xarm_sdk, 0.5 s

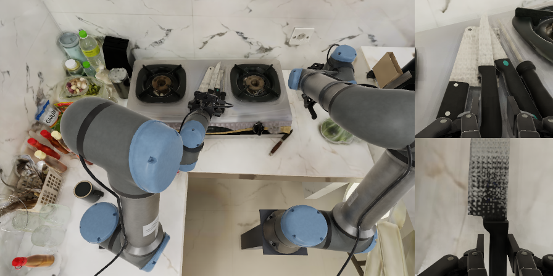R 554 -490 59, 0 0 -100, 25 -97 0, 26. L 494 -13 146, 82 -17 -54, -25 -96 -9, 32. Camera -87 -3 941, 46 -1 -89, 1 -100 2
right.set_servo_cartesian([554.3, -490.3, 58.8, 179.9, -0.2, 14.7])
right.set_gripper_position(257)
left.set_servo_cartesian([494.0, -12.7, 146.3, -170.8, -56.8, -22.5])
left.set_gripper_position(313)

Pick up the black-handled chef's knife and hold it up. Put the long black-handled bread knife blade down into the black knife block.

right.set_servo_cartesian([554.2, -490.4, 58.7, 179.9, -0.2, 14.6])
right.set_gripper_position(0)
left.set_servo_cartesian([488.5, -9.9, 141.5, -169.3, -60.5, -23.3])
left.set_gripper_position(317)
